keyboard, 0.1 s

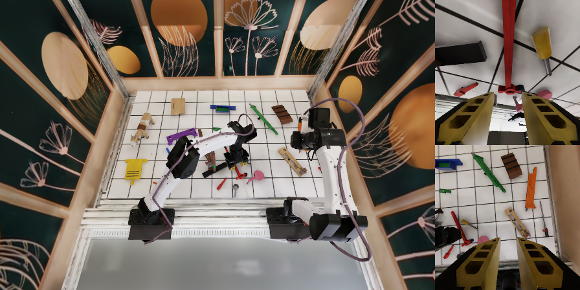R 324 713 432, 4 88 48, 100 0 -8, 22. L 83 898 407, 10 97 -23, 93 -1 38, 38. Camera 951, -1 86 51, 100 1 0

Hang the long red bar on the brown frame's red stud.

R> x1 L> r1 x1
